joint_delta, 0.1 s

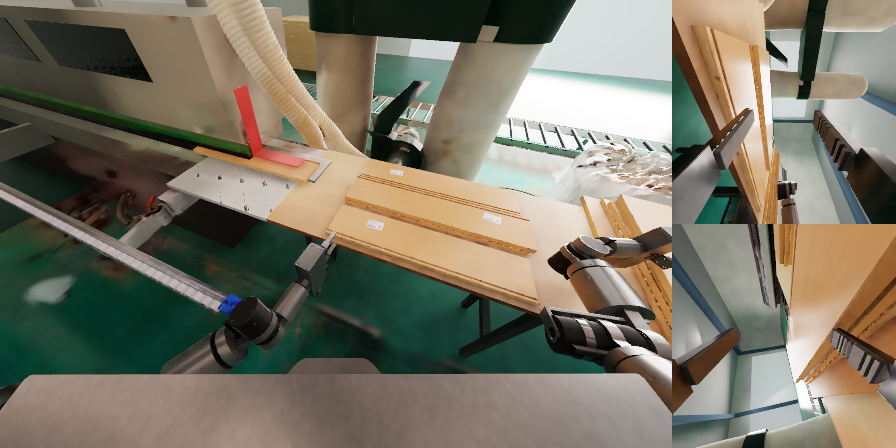R joints 138 -68 91 31 -70 -66 10, 430 -950 136, 6 -99 -16, 8 16 -98, 78. L joints -84 -104 151 -95 -100 -32 26, 474 7 117, 88 -48 1, -1 0 100, 50. Torso joints 43. Base. Camera 84 2 629, 67 -1 -74, 0 -100 1

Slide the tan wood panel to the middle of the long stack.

R502486499524502479476499 L500500500500500500500499 B500500500
